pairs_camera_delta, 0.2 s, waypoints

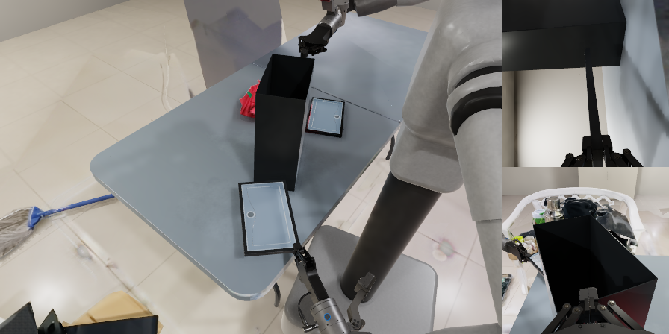R 150 -321 907, -53 70 -48, -85 -38 37, 0. L 110 195 766, -30 -69 66, 0 69 72, 11. Camera 770, 0 -70 -72

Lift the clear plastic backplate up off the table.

R: position x=+1 y=+2 z=+2 rotation rx=+0.2 ry=+0.5 rz=-0.4 | L: position x=-10 y=-17 z=-15 rotation rx=+0.0 ry=+1.5 rz=+1.3 grip=-11
